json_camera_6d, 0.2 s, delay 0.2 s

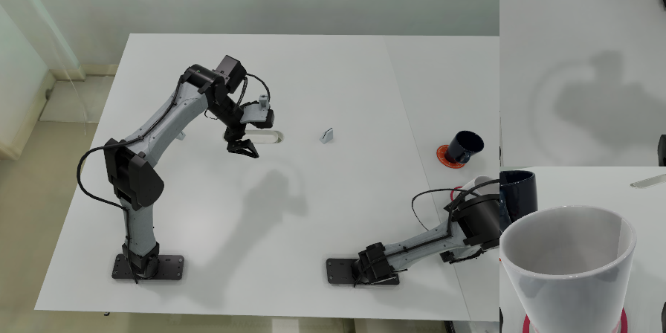R 695 113 894, 59 -58 56, 80 53 -28, 98. L 22 -75 799, 62 50 60, -19 84 -50, 98. Camera 899, 0 -50 -87
{"right": {"position": [0.695, 0.113, 0.894], "rotation": [0.136, -0.613, -0.778, 0.798, 0.533, -0.280], "gripper": 0.098}, "left": {"position": [0.022, -0.075, 0.799], "rotation": [0.757, -0.199, -0.622, -0.194, 0.841, -0.505], "gripper": 0.098}}

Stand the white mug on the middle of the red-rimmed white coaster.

{"right": {"position": [0.669, 0.114, 0.840], "rotation": [0.179, -0.671, -0.719, 0.817, 0.509, -0.272], "gripper": 0.098}, "left": {"position": [0.022, -0.075, 0.799], "rotation": [0.757, -0.199, -0.622, -0.194, 0.841, -0.505], "gripper": 0.098}}
